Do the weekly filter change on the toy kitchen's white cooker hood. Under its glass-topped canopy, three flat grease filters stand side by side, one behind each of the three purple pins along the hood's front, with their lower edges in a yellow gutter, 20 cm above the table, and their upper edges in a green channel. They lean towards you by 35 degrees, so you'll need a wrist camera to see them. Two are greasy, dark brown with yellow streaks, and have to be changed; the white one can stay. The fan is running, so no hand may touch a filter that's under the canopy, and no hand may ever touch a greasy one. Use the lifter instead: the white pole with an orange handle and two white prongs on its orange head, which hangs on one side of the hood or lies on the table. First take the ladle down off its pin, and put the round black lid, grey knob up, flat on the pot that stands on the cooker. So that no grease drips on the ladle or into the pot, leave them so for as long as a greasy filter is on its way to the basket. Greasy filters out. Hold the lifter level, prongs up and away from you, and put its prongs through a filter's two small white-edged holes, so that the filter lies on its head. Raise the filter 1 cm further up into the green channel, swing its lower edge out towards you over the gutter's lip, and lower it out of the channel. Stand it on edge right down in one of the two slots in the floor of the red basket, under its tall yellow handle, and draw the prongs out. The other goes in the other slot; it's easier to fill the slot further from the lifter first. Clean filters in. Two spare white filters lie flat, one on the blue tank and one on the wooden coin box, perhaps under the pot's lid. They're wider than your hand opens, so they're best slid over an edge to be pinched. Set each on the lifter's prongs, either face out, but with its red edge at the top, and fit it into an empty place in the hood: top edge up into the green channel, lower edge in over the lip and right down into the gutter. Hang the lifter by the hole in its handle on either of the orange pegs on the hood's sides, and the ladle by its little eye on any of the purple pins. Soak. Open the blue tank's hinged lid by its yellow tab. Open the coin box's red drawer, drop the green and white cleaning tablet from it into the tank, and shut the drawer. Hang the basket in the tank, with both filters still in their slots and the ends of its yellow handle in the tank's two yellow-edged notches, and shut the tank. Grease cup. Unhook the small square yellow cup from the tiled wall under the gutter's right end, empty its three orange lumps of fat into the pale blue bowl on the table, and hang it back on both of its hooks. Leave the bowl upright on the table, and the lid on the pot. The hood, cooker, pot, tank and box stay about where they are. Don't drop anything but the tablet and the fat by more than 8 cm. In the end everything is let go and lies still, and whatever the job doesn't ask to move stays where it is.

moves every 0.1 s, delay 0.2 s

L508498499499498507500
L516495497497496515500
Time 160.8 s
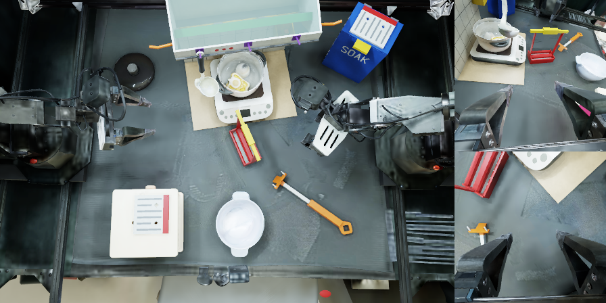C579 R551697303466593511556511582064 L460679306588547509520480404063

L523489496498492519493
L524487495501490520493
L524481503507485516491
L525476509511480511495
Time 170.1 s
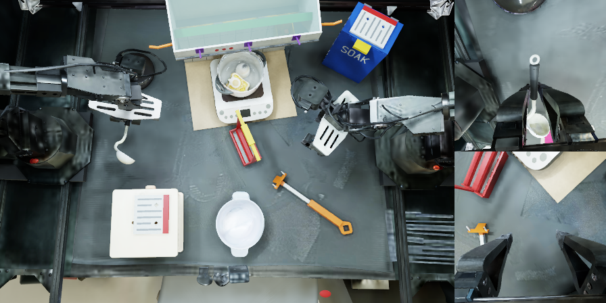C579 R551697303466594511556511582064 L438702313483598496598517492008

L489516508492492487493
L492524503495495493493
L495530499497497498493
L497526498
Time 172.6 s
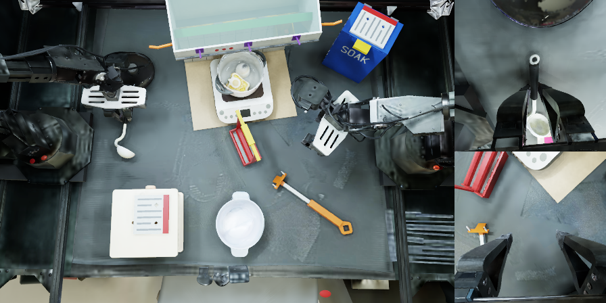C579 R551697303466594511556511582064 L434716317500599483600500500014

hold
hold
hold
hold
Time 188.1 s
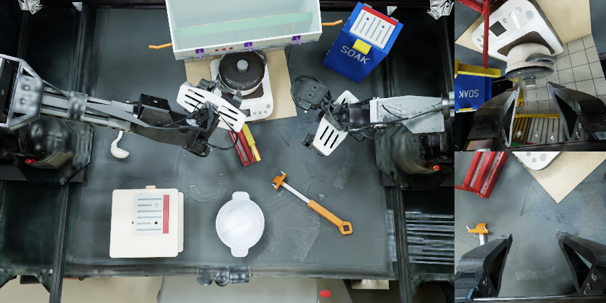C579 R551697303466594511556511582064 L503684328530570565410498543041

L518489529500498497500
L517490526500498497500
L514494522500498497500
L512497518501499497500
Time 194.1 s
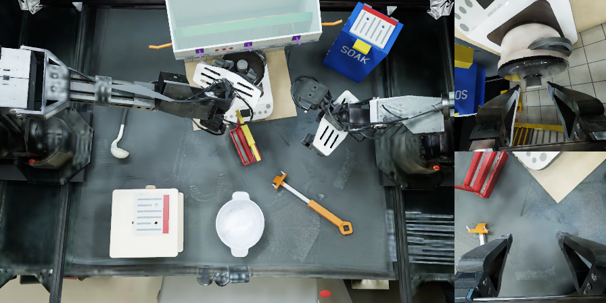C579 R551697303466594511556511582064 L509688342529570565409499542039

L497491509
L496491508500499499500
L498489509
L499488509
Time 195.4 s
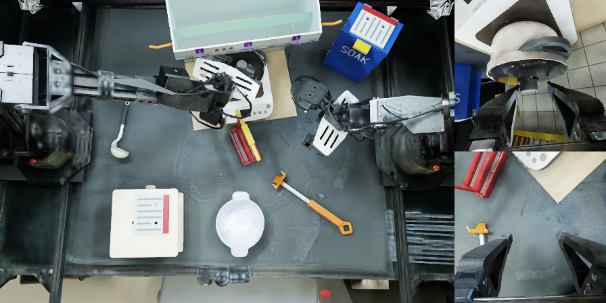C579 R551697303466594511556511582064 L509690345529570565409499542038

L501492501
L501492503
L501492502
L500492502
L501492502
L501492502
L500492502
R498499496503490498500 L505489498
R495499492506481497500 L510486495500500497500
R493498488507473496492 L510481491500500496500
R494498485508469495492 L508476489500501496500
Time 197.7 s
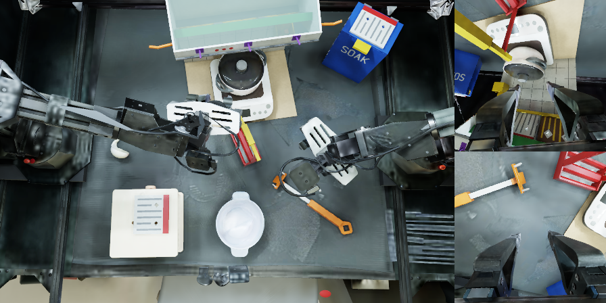C579 R549697288477597506433479571039 L494677315526577557404526509038

R497497482507467496500 L472491464481475487500
R497497482507467496500 L471492463481474488500
R498498482507467495500 L470493462481474489500
R497498482507467496500 L469494461481473490500
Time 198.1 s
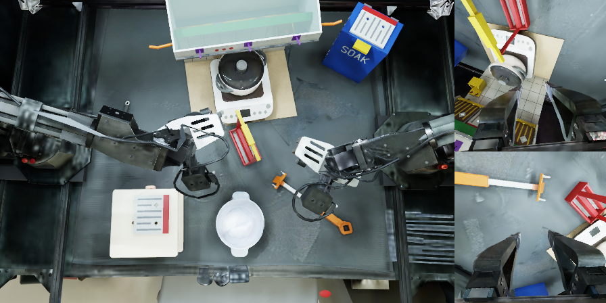C579 R548696282480598506409479535039 L485676302523585547412539472034

R498497481507467496500 L468495461481473492500
R499497481507467496500 L467495461481473494500
R499497482507467496500 L466496460481472496500
R499497482506467495500 L465496460481472497500
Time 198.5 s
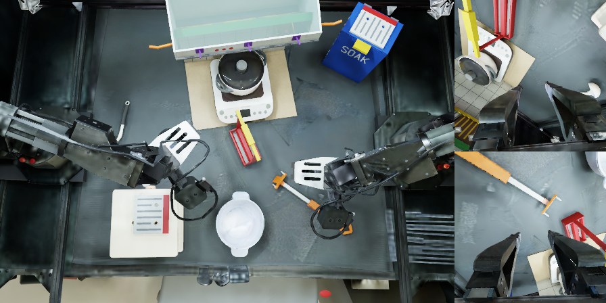C579 R548695276482598507402483492039 L474676288517592534433536435034

R499498481506467495500 L464496459482472499500
R499497481506467496500 L463497459483471500500
R500497480506467496500 L461497458484471502500
R500496480506467496500 L461497459484471504500
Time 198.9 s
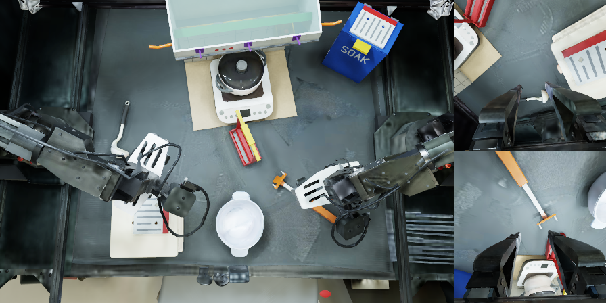C579 R548695271485598508413490452039 L462676273509598518463520409034

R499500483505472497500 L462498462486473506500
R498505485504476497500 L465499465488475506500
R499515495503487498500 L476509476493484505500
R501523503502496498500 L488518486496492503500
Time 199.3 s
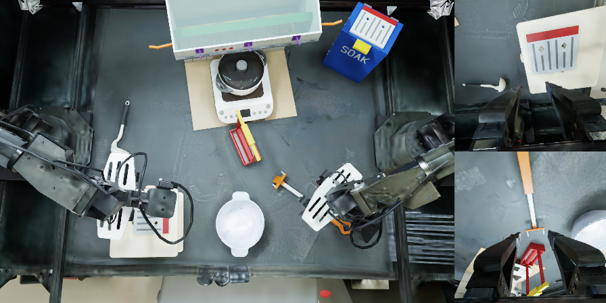C579 R548695266486599510436498423039 L448677260500600503498503400034

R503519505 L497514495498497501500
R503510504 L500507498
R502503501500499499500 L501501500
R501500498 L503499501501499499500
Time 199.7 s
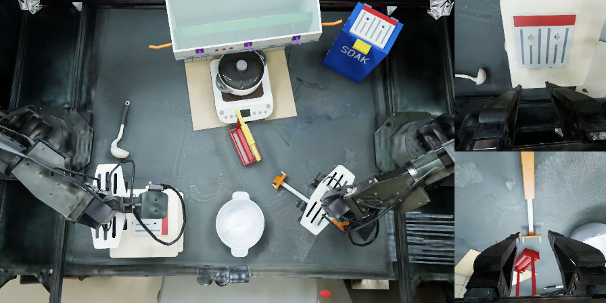C579 R547700265486599510439500421039 L445681256497600500504500400034

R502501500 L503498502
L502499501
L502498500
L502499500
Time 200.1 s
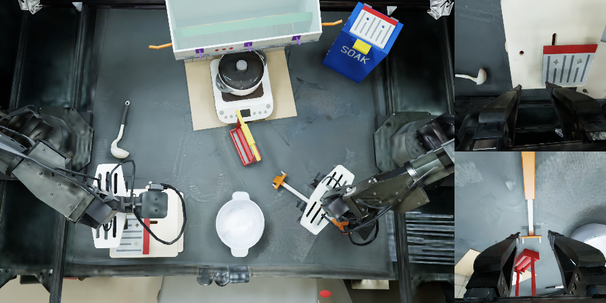C579 R547701265486599510440500420039 L445681257497600500504500400034

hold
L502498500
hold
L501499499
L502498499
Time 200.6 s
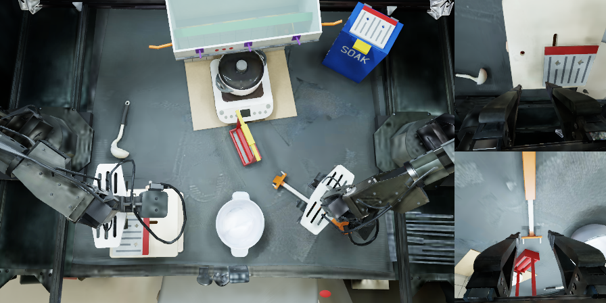C579 R547701265487599510440500420039 L445681257497600501505501400034

L502498500
L502498499
L502498499
L502498499
L502498499
L502498499
L502498499
L502498499
L501498499
L501499499
hold
hold
L501498500
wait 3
L498498489499500499495
L494497478498500498495
L489499471
L485501469
L490502480
L491502483
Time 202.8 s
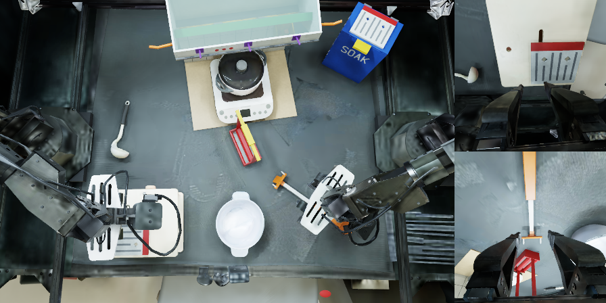C579 R547701265487599510440500420039 L442681249499600499506500400030

L492502484
L491501482
L494501487
L495504493
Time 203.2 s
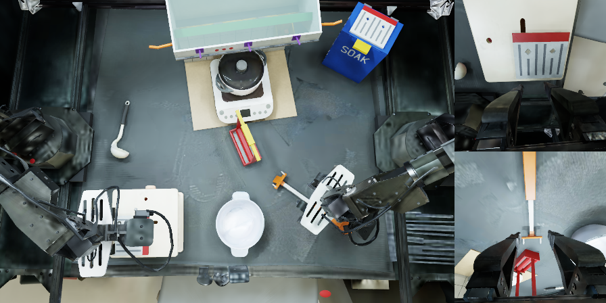C579 R547701265487599510440500420039 L439681243499600499505499400030

L495507496501501501500
L494508497
L494509499
L495510501
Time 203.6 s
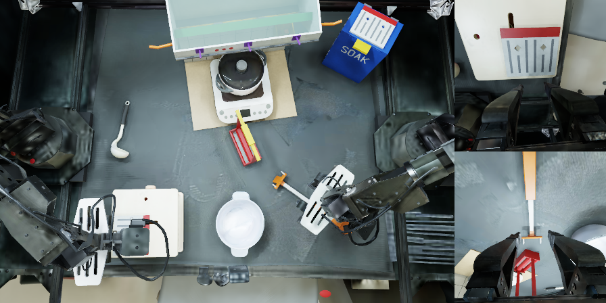C579 R547701265487599510440500420039 L438682240499600499504499400030

L496511501
L496512502
L496509502
L497506502
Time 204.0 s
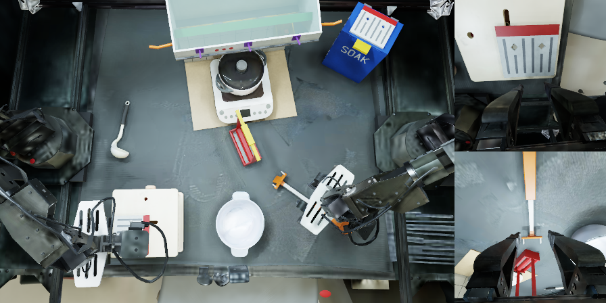C579 R547701265487599510440500420039 L438684239499600499504499400030

L497505503
L497504504
L497504503
L498504503
L497504503
L498504503
L498504503
L498502502
L498503502
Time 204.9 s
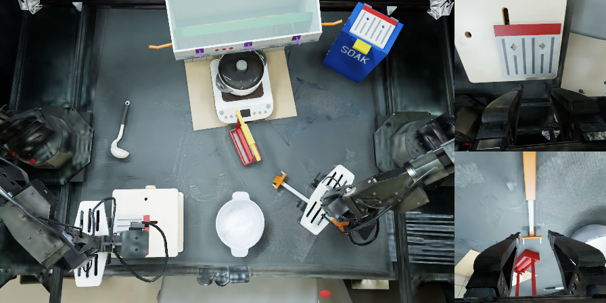C579 R547701265487599510440500420039 L437685240499600499504499400030

L498503503
L498502502
L498503503
L498502502
L499502502
L498502503
L498502503
L498502503
L498502503
L498502502
L499502502
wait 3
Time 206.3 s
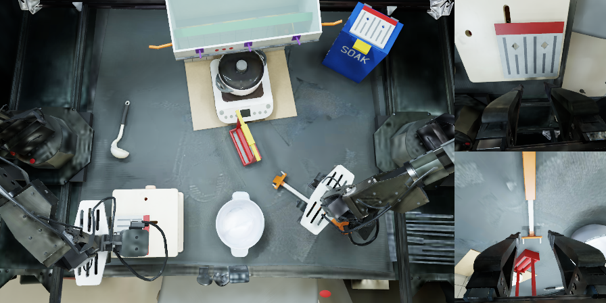C579 R547701265487599510440500420039 L437686240498600500504500400030

L501504501501499501500
L502507502
L502509502
L502509502
L502509502
L501509502
L501509502
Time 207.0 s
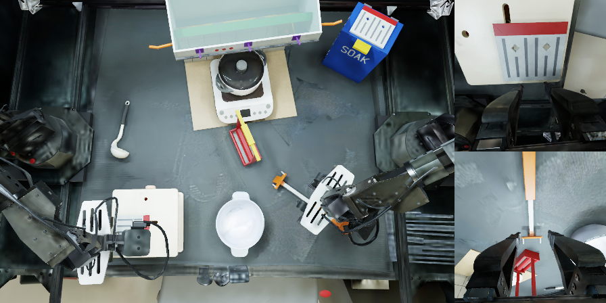C579 R547701265487599510440500420039 L437689240498600501504501400030

L501508502
L502507502
L501506502
L501505501
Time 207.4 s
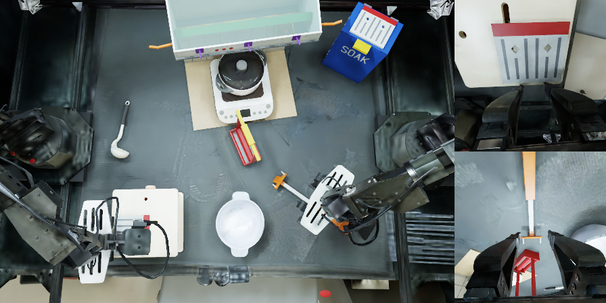C579 R547701265487599510440500420039 L437689240498600500504500400029

L501504500501500500500
L501504500
L500505501
L501505501
L501505501
L501505501
L501505501
L501505502
L501505501
L501505501
L501505501
L506502500
L511499499500500500500
L517500499
L522500501
L525500502
L525500501
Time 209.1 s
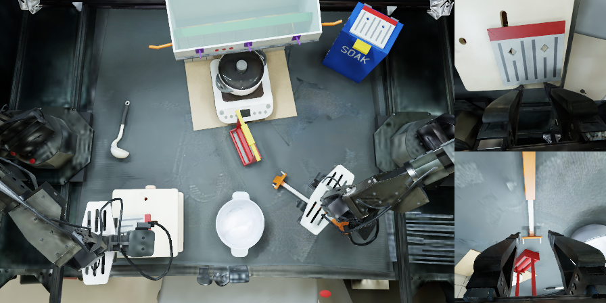C579 R547701265487599510440500420039 L440689240498600500504500400029

L525500501
L525500502
L525500501
L526500502
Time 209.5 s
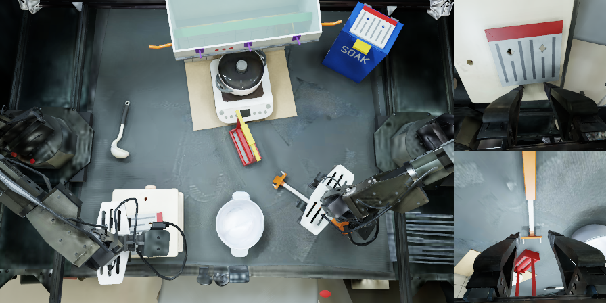C579 R547701265487599510440500420039 L447689240497600500504500400029

L526500502
L500500500500500500500
L500500500
L493501500
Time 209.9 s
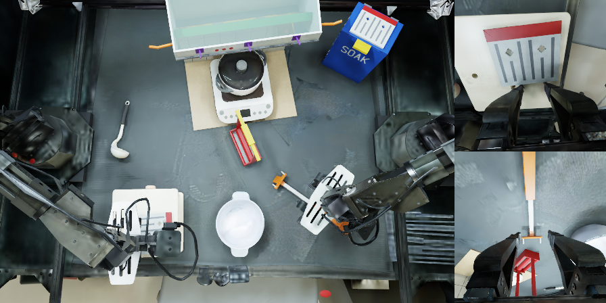C579 R547701265487599510440500420039 L452689240497600500504500400029

L494501499
L495501499
L495501500
L496500500
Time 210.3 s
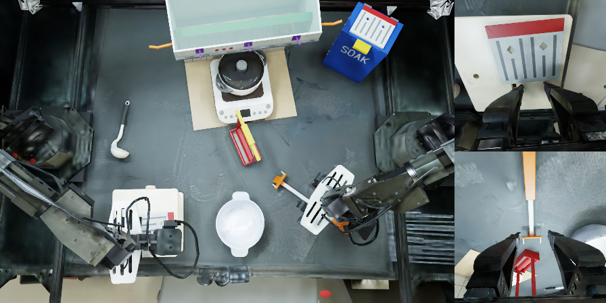C579 R547701265487599510440500420039 L451689240498600500505500400029

L496501500
L500499500
L504498500501501500500
L508499501
L513498500
L516498500
L519498501
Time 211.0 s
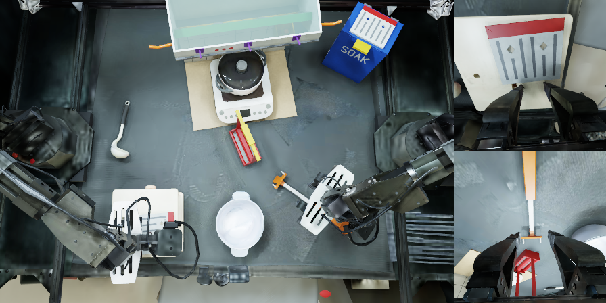C579 R547701265487599510440500420039 L452689240497600501504502400029

L519498501
L519498501
L514498501
L509498501
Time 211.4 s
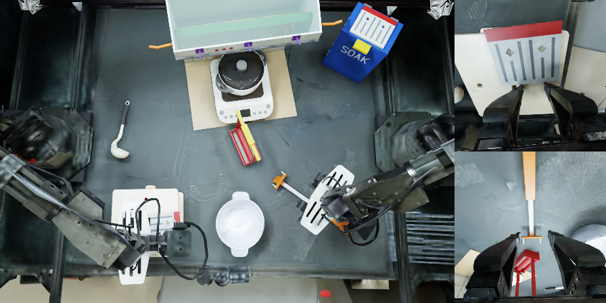C579 R547701265487599510440500420039 L456689240497600501504502400029

L503489499499500498500
L499480497498500498500
L498475496498500498500
L498473496498500497500
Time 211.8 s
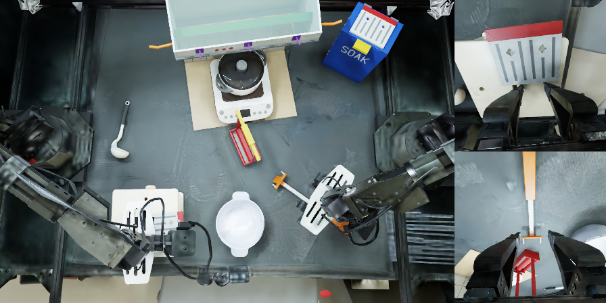C579 R547701265487599510440500420039 L457688241496600502504502400029

L499481496498500498500
L501487496498500498500
L502493498
L502496500499500499500
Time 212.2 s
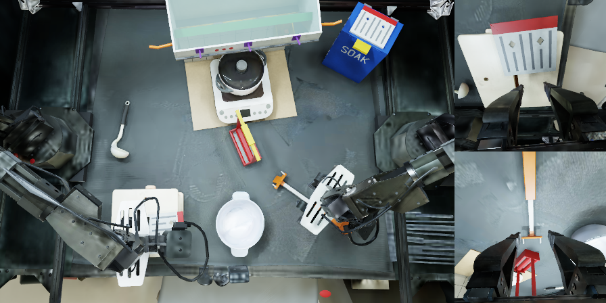C579 R547701265487599510440500420039 L456684241497600502504502400029

L502496500
L502496500
L501496499
L501496499
L501496499
L502496500
L502496500
L501496499
L501496499
L501496499
L501496499
L501496499
L502497500
L501497499
L501497499
L501497499
L501497499
L502497499
L501497499
L501496499
L501497499
L501496499
L502496500
L501496500
L501496499
L499505499
L498512499500501500500
L498515500
L498514501
L500513502
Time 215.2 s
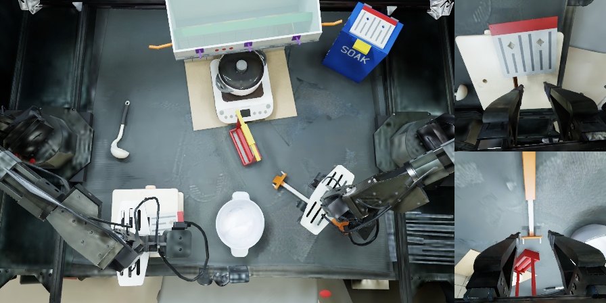C579 R547701265487599510440500420039 L456686240498600501504501400029

L504510503
L508505501
L511500500500500499500
L512498499
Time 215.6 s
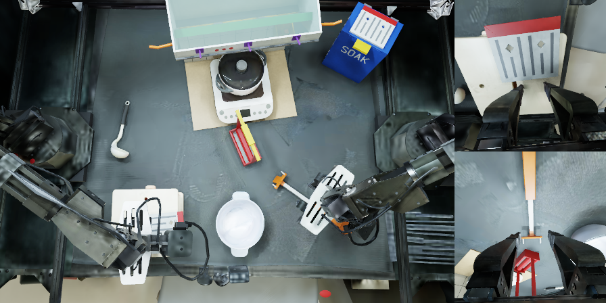C579 R547701265487599510440500420039 L456689241497600501503502400029

L513498500
L510499501
L507499501
L501491499
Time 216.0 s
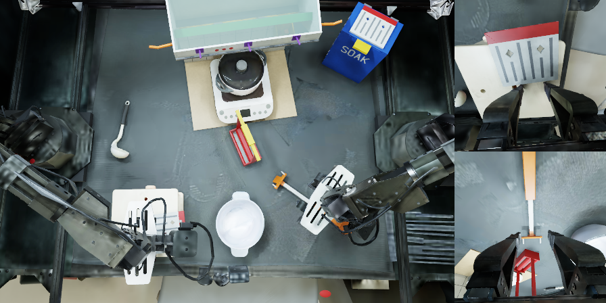C579 R547701265487599510440500420039 L459688240498600501503501400029

L498482497
L497478496
L497476496
L498483496
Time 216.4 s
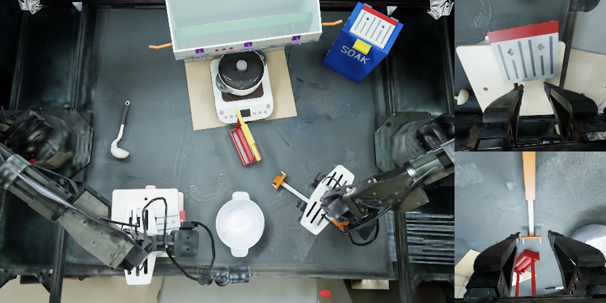C579 R547701265487599510440500420039 L459685241497600502503502400029

L500489496
L500496499
L499499500
L499501501500500500500
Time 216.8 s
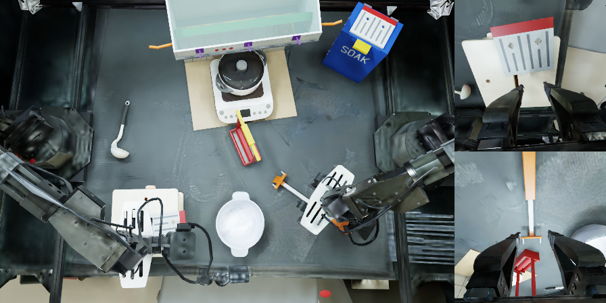C579 R547701265487599510440500420039 L458682240497600502503502400029

L498502501
hold
hold
hold
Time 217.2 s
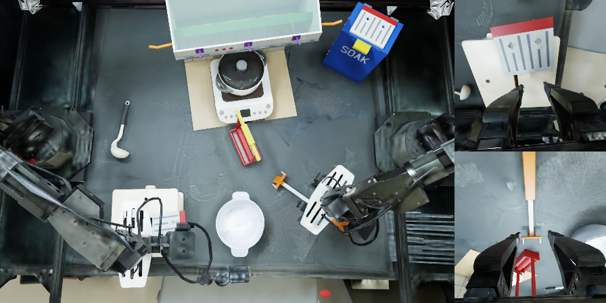C579 R547701265487599510440500420039 L458682240498600502503502400029

R502510500
R504520500500499500500
R504529502
R503531505501500500500
R501526504
R500521504
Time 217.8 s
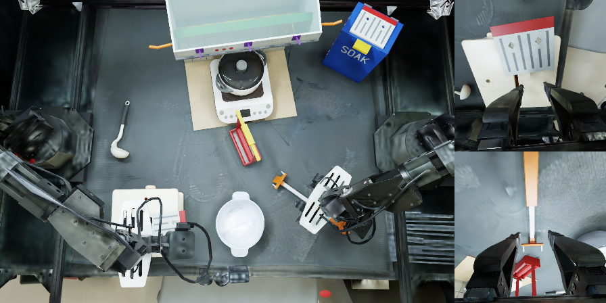C579 R548708266486599510440500420039 L458682240497600502503502400029

R500517504
R501516504
R501510504500500500461 L511496501493494495500
R502506503500500499461 L523492502485488491500
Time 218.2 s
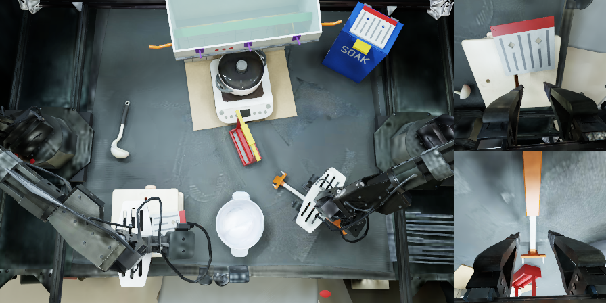C579 R547714266486598510440500420039 L457682240497600502503502400029

R502504503500501499476 L536487506479482486500
R502503503500501499493 L543486510476478485500
R499489501500500500493 L545485511476477483500
R496475499499500501492 L546485512476476483500
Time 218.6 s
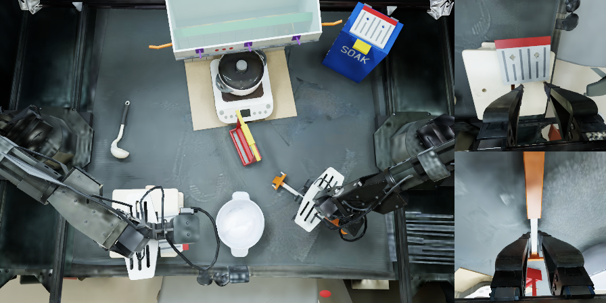C579 R547715266486598510440499420009 L467680241512598482519480404029

R494464497 L544484513477477483506
R494461498498502502492 L544483514477477482506
R495462505499511501493 L543481516477477482505
R494462512499520501493 L542480517477477483500
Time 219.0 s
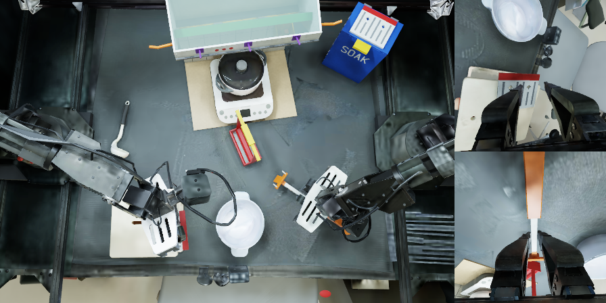C579 R547706266486599510440500420009 L482676245538585463536449422033

R493461517499528500493 L542481523480475482500
R493461519499531500492 L542483529483473482500
R493460520499533500493 L541486535485471483500
R494460520498533501492 L541488539486470484500
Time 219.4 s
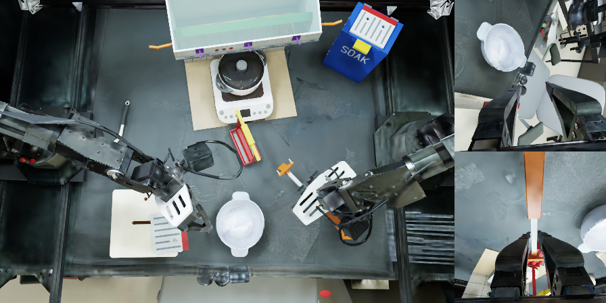C579 R546694272491599513419500441009 L495670251565564459542425449035

R495459520499533501492 L538486535486472483500
R496458520499533502492 L536483531487474481500
R497457521499533502492 L536476530490474478500
R498457521499533503492 L537473532492473477500
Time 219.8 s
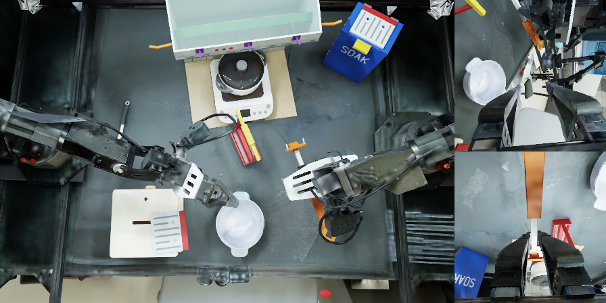C579 R545682279498599516402501479009 L508664263588541476537409480035

R499456522499533503492 L534476533494471478500
R499455520499532503493 L531479533497470480500
R500455520499532504493 L530481528499474482500
R502456521499533504493 L530482521500478484500
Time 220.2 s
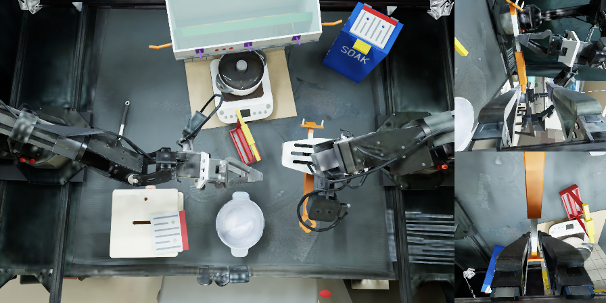C579 R545668287503599516402500520009 L520657274598516507516401498035

R502460517499528505492 L529487517501486490500
R502466515499523504493 L528491516502493495500
R501478508499513504493 L519494512502497498500
R499488504499506503493 L511494511502498498500
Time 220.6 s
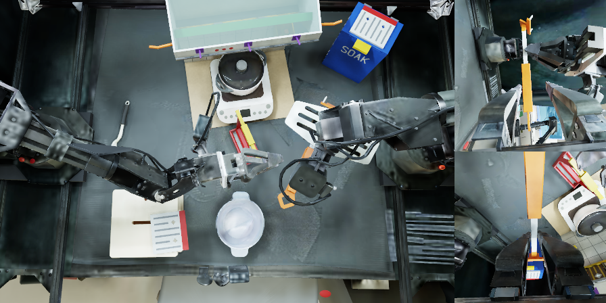C579 R546656293506599514416497553009 L529654279597504524504400501035

R499496499500501501493 L503497503
R500500498500500500492 L499498498501501500500
L499498499
R499500498 L500497500
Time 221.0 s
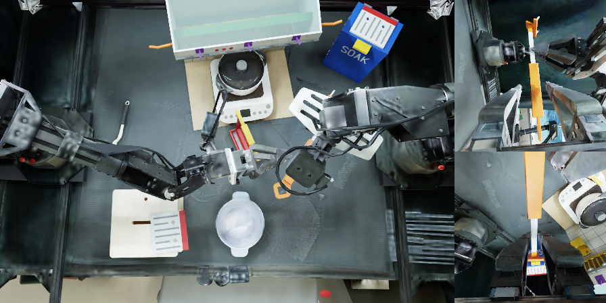C579 R547654294506599514418497557009 L531654281597503526503400500035

R499500498 L499496500
L499494500
L499495500
L499495500
L499495501
L499495501
L500494501
L500495500
L500495501
L500494500
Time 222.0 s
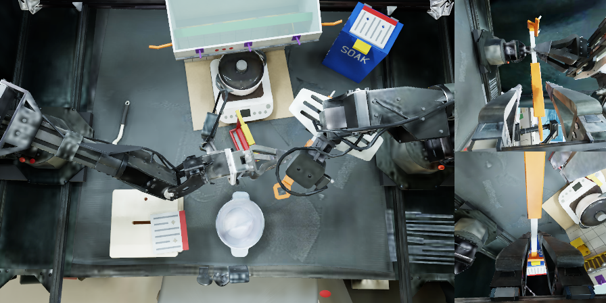C579 R547654294506599514418497557009 L531654281597504525504400500035

L500495500
L500496501
L500496501
L500497500
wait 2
